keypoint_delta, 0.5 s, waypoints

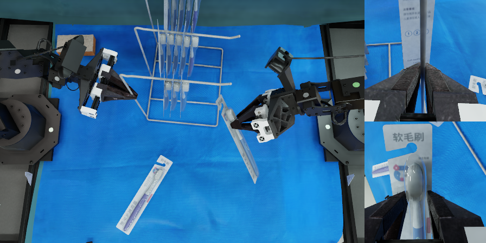R 128 584 143, -79 61 -8, 42 63 65, 19. L -107 589 206, 93 26 -26, -26 -2 -97, 2. Camera 768, 1 97 24, 100 -1 0

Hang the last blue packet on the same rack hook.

R545502519469426534442392530 L500500500501500504499500495
